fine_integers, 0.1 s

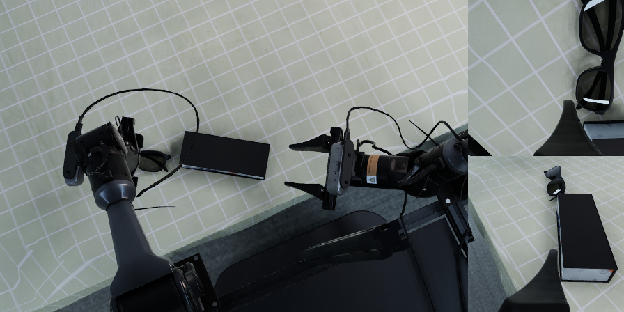R 114 14 109, 48 79 -39, 86 -52 1, 61. L 237 284 99, 5 -7 -100, 86 -51 8, 46. Camera -15 187 1172, 17 -7 -98, -40 -92 0
11398,1380,10867,-19517,-11067,-13071,6087,23679,28440,9865,26587,15108,205,4585

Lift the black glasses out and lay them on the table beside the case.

10870,634,10734,-19659,-11167,-12826,6241,23564,28662,10567,26728,15145,359,4732
